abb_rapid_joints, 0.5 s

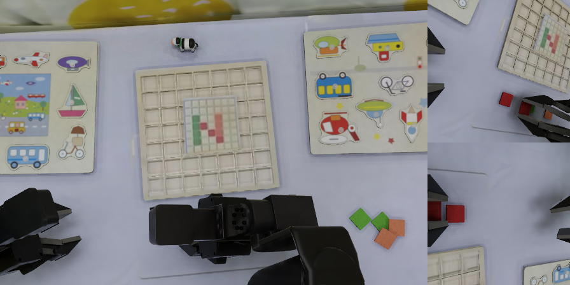R joints 14 -11 42 -124 65 42 79, 207 38 46, 0 50 -87, 100 1 0, 24. L joints 39 24 8 -138 -35 30 -76, 219 220 71, 17 -48 -86, -94 -34 0, 35. Camera 158 5 837, 23 -1 -97, -4 -100 0
T_ROB_R: MoveAbsJ [13.9,-10.7,41.9,-123.5,64.8,42.0,79.2], vmax, fine, tool0;
T_ROB_R: g_MoveTo 23.6;
T_ROB_L: MoveAbsJ [38.5,24.3,7.8,-138.2,-34.7,30.3,-76.0], vmax, fine, tool0;
T_ROB_L: g_MoveTo 35.3;

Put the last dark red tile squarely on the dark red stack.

T_ROB_R: MoveAbsJ [10.3,-8.3,46.4,-118.7,63.8,45.4,75.9], vmax, fine, tool0;
T_ROB_R: g_MoveTo 17.1;
T_ROB_L: g_MoveTo 35.2;
